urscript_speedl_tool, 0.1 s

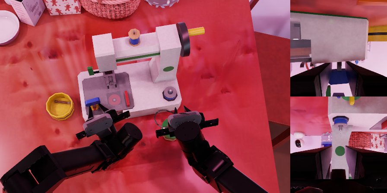R 102 954 330, -16 51 85, -98 0 -19, 23. L -156 1031 367, -42 27 87, -90 0 -43, 26. Camera 1106, 0 93 36, 100 0 0

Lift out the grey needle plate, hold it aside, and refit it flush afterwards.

speedl(in_tool([0.000, 0.000, 0.000, 0.00, 0.00, 0.00]), a=5) # right
rq_move(183) # right
speedl(in_tool([0.000, 0.003, -0.080, 0.00, 0.00, 0.00]), a=5) # left
rq_move(178) # left
